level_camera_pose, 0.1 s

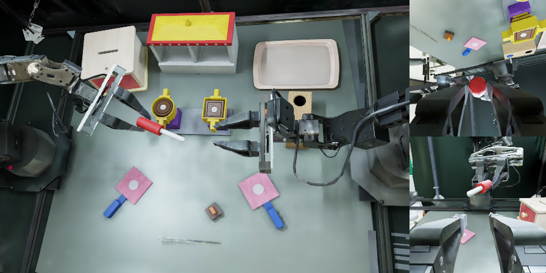R -92 640 241, -100 -2 6, 6 1 100, 26. L -246 627 274, 69 66 -28, 44 -8 89, 23. Camera 854, -17 92 35, 98 18 0
R477660310400498506506501600026 L438657318569566472544492589023

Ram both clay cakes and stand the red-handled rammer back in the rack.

R477661310400500506506501600026 L438654323570569480557464574010
